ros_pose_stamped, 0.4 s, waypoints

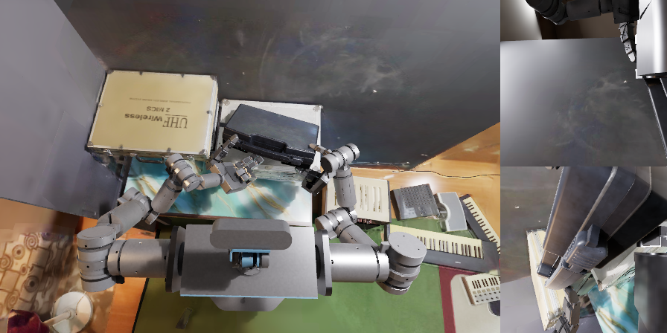R 442 -249 345, 71 70 -9, 60 -53 60, 75, tips -101 -12 161, -151 -119 147, -122 -133 149, -51 -80 43, -35 -101 41. L 417 17 478, 58 -62 52, -24 -74 -62, 164, tips -105 6 160, -204 186 110, -177 207 118, -47 84 41, -28 104 41. Camera -13 3 1482, 34 0 -94, 2 -100 1
right_pose: {position: {x: 0.4415, y: -0.2494, z: 0.3454}, orientation: {x: -0.557, y: -0.485, z: -0.673, w: 0.045}}
right_gripper: {position: 0.0748}
right_thumb: {thumb_x: -0.1008, thumb_y: -0.0121, thumb_z: 0.1610}
right_index: {index_x: -0.1515, index_y: -0.1185, index_z: 0.1468}
right_middle: {middle_x: -0.1221, middle_y: -0.1327, middle_z: 0.1493}
right_ring: {ring_x: -0.0508, ring_y: -0.0797, ring_z: 0.0433}
right_little: {little_x: -0.0347, little_y: -0.1012, little_z: 0.0414}
left_pose: {position: {x: 0.4172, y: 0.0170, z: 0.4778}, orientation: {x: -0.334, y: 0.357, z: -0.872, w: 0.001}}
left_gripper: {position: 0.1644}
left_thumb: {thumb_x: -0.1048, thumb_y: 0.0065, thumb_z: 0.1600}
left_index: {index_x: -0.2041, index_y: 0.1862, index_z: 0.1105}
left_middle: {middle_x: -0.1774, middle_y: 0.2072, middle_z: 0.1181}
left_ring: {ring_x: -0.0467, ring_y: 0.0836, ring_z: 0.0408}
left_little: {little_x: -0.0285, little_y: 0.1036, little_z: 0.0409}

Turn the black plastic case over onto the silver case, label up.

right_pose: {position: {x: 0.4370, y: -0.2355, z: 0.3564}, orientation: {x: -0.590, y: -0.457, z: -0.664, w: 0.040}}
right_gripper: {position: 0.0604}
right_thumb: {thumb_x: -0.1009, thumb_y: -0.0125, thumb_z: 0.1609}
right_index: {index_x: -0.1516, index_y: -0.1188, index_z: 0.1473}
right_middle: {middle_x: -0.1220, middle_y: -0.1327, middle_z: 0.1499}
right_ring: {ring_x: -0.0509, ring_y: -0.0797, ring_z: 0.0431}
right_little: {little_x: -0.0348, little_y: -0.1013, little_z: 0.0412}
left_pose: {position: {x: 0.4296, y: 0.0283, z: 0.4921}, orientation: {x: -0.333, y: 0.359, z: -0.872, w: 0.000}}
left_gripper: {position: 0.1621}
left_thumb: {thumb_x: -0.1049, thumb_y: 0.0062, thumb_z: 0.1601}
left_index: {index_x: -0.2041, index_y: 0.1862, index_z: 0.1103}
left_middle: {middle_x: -0.1774, middle_y: 0.2072, middle_z: 0.1183}
left_ring: {ring_x: -0.0469, ring_y: 0.0838, ring_z: 0.0403}
left_little: {little_x: -0.0287, little_y: 0.1037, little_z: 0.0402}
